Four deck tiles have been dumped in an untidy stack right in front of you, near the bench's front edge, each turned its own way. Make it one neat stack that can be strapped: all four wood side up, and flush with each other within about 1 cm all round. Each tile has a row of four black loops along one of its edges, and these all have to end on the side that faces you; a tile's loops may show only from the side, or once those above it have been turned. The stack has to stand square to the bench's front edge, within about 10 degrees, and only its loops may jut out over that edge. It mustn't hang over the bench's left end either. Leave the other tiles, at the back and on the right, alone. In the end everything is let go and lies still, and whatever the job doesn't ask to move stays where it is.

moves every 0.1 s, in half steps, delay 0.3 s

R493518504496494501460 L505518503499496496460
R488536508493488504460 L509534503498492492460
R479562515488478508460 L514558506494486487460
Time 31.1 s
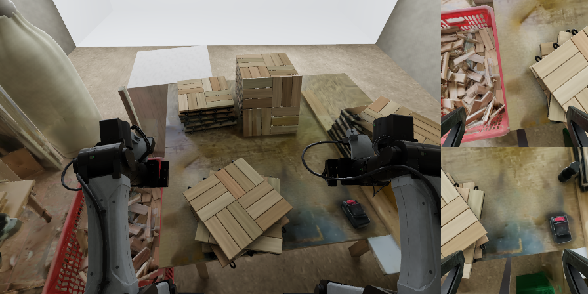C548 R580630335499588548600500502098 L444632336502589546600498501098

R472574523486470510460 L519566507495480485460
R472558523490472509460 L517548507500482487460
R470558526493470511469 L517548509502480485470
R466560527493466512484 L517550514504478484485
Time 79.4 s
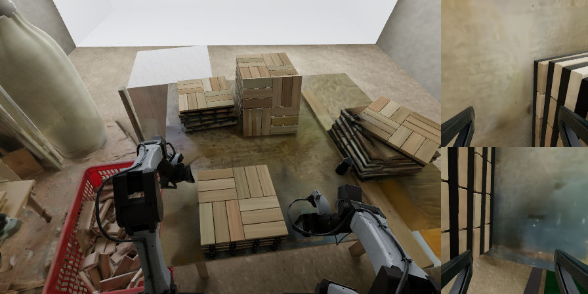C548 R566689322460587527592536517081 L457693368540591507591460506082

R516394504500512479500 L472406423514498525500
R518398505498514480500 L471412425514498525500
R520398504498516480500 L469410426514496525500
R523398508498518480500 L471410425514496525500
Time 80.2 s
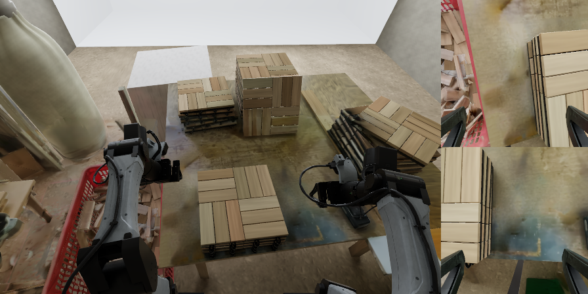C548 R575649332482587545598514513097 L449652348518592535598481499097

R520442504495516485500 L475432453510496520500
R511480497491512492500 L483472472502496512500
R507512489487508498500 L486504490494498506500
R505514494489506499500 L487512500493498504500
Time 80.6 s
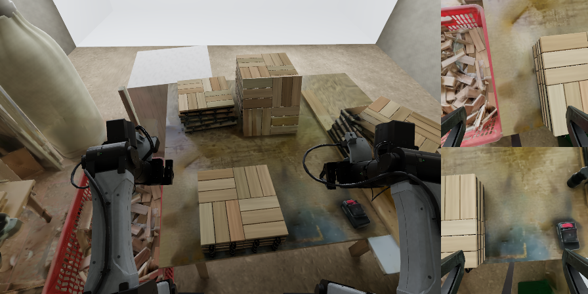C548 R579630336494585552600503507097 L447634338507588547600493499097

R502508499493506498500 L487510504495498504500
R502504501495504497500 L487508506495498504500
R501504502 L489508505
R501500504 L493502504
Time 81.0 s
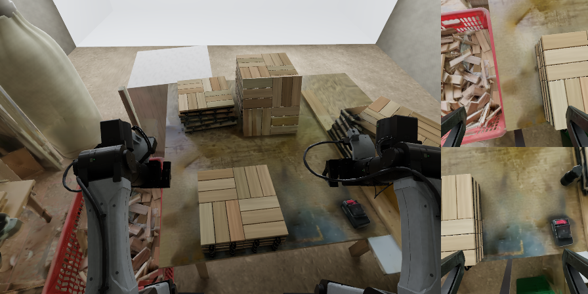C548 R579629335497587550600501504097 L446631335504588548600496499097

L497496503
L500494500
hold
hold
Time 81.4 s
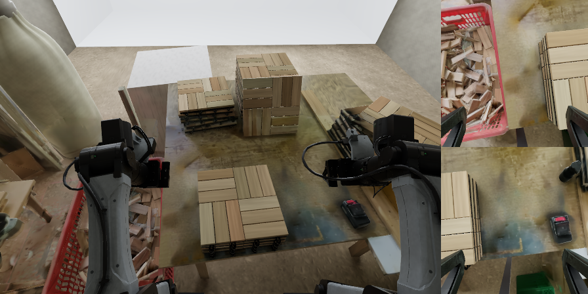C548 R580630335499588548600500502097 L445633335503589545600497500097

hold
hold
hold
hold
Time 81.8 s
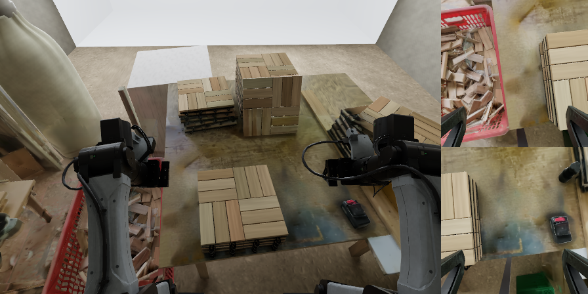C548 R580630335499588548600500502097 L444632336502589546600497500097

hold
hold
hold
hold
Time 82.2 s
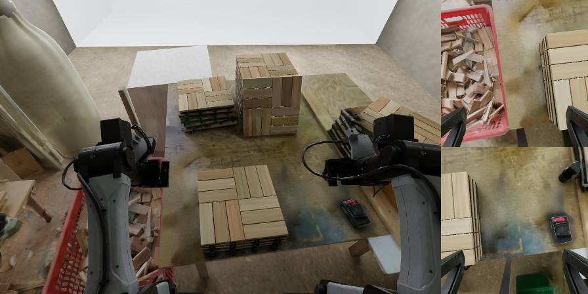C548 R580630335499588548600500502097 L444632336502589546600497500097

hold
hold
hold
hold
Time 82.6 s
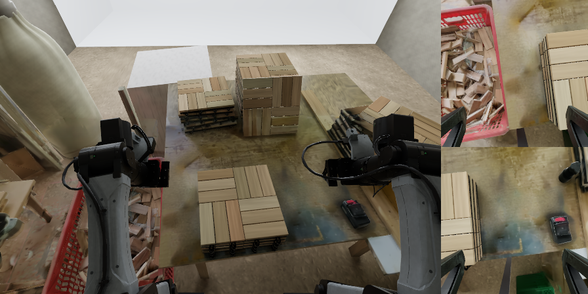C548 R580630335499588548600500502097 L444632336502589546600497500097

done
